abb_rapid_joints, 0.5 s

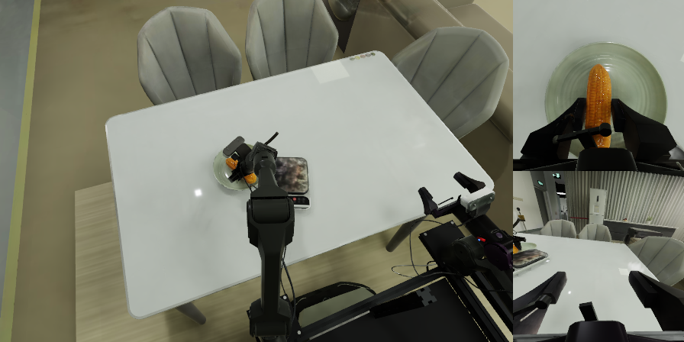R joints -2 -1 2 1 12 -5, 178 -287 162, 99 3 -16, 5 -99 10, 98. L joints -18 122 -87 27 42 -62, 482 226 32, 39 23 -89, 47 -88 -2, 36. Camera -43 339 925, 48 -16 -86, -31 -95 0
T_ROB_R: MoveAbsJ [-1.7,-0.6,1.7,0.7,11.7,-4.9], vmax, fine, tool0;
T_ROB_R: g_MoveTo 98.0;
T_ROB_L: MoveAbsJ [-18.0,122.4,-86.7,26.8,42.0,-61.8], vmax, fine, tool0;
T_ROB_L: g_MoveTo 36.2;

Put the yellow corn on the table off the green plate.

T_ROB_L: MoveAbsJ [-17.9,104.9,-70.8,25.4,42.8,-57.8], vmax, fine, tool0;
T_ROB_L: g_MoveTo 25.7;
